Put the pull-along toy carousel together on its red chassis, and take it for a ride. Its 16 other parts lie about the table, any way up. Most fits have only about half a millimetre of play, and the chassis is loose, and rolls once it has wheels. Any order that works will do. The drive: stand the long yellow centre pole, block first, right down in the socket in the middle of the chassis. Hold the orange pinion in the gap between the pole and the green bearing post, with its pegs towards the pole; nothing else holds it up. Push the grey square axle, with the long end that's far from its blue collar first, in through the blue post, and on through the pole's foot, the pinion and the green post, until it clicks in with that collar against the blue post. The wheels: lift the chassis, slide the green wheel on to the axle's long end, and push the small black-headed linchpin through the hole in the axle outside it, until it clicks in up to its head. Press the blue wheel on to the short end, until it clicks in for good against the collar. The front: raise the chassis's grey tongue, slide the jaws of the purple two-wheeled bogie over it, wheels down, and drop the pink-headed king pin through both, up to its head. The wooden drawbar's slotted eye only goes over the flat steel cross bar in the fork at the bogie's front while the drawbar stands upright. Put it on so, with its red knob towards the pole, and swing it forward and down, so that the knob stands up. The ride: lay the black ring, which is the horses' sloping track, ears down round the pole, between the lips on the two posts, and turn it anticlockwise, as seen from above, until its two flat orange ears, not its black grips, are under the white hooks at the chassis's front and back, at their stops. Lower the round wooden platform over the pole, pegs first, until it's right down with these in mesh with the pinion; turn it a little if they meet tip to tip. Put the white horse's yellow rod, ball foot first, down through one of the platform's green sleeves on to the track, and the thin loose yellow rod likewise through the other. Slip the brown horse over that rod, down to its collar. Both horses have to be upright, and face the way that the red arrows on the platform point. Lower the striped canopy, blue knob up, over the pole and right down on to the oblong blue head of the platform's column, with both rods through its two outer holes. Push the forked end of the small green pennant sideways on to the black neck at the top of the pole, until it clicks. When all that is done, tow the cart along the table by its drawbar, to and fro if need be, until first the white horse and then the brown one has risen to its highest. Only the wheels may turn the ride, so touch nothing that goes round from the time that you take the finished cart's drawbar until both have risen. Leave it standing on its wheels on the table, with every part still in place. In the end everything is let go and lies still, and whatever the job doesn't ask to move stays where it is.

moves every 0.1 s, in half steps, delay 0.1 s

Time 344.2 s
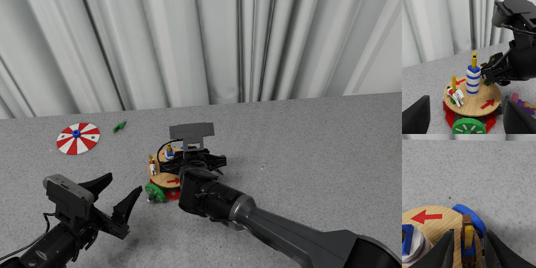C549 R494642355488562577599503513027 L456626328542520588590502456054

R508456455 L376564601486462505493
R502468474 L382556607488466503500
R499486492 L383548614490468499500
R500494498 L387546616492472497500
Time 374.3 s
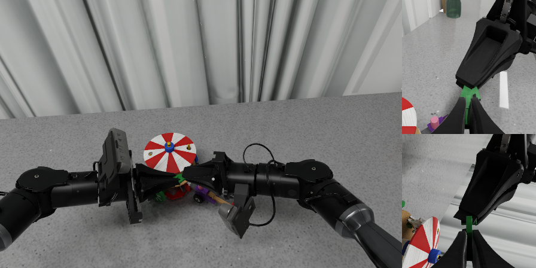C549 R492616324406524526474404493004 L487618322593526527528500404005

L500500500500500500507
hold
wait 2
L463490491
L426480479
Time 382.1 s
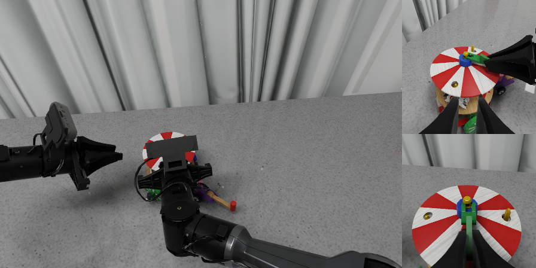C549 R483629345481547586598502521004 L456618339579543545550500413014

R501496512492502499497
R501498514
R503498512
R503498508
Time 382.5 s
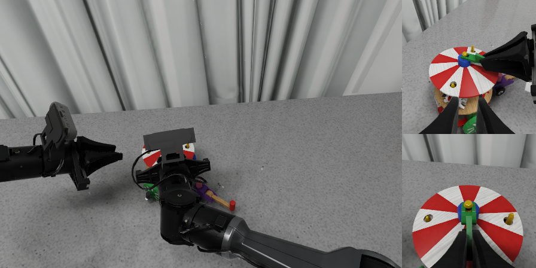C549 R483629346481550584598502521004 L456618339579543545550500413014

R504498504
R506498505
R506498503
R504498502
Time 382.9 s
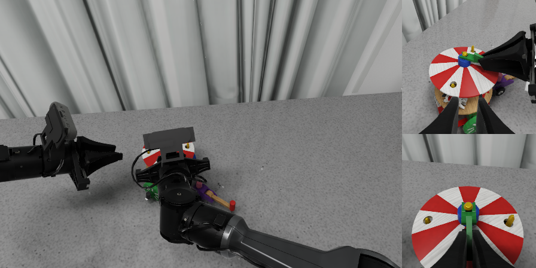C549 R483629346481551584598502521004 L456618339579543545550500413014

R504498502
R504498502
R504498502
R504498502
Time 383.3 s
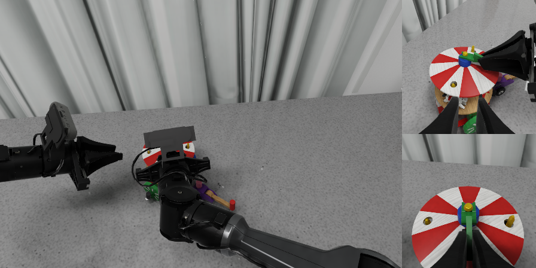C549 R483629347481551584598502521004 L456618339579543545550500413014

hold
hold
hold
hold
hold
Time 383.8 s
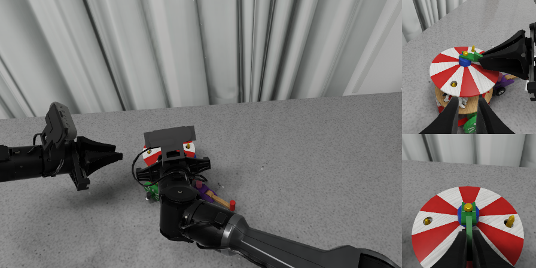C549 R483629347481551584598502520004 L456618339579543545550500413014

hold
hold
hold
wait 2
R500500500502500500522
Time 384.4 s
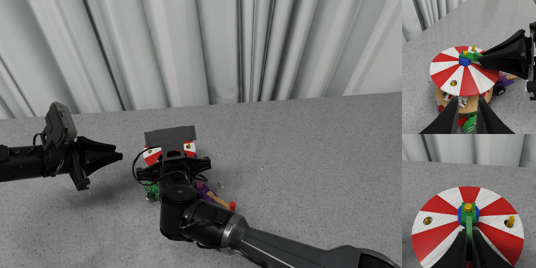C549 R483629347482551584598502520004 L456618339579543545550500413014

R500500500502500500522
R496500498502498500514
R489500493
R489500493
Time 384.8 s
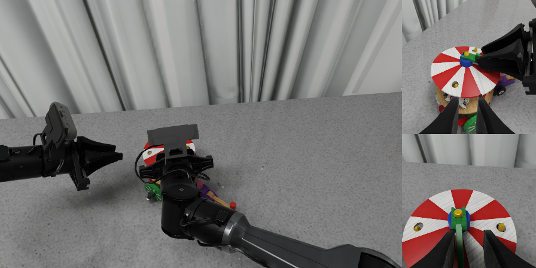C549 R485629348484551584598501518024 L456618339579543545550500413014

R491502491
R491502493
R499482464
R506462436
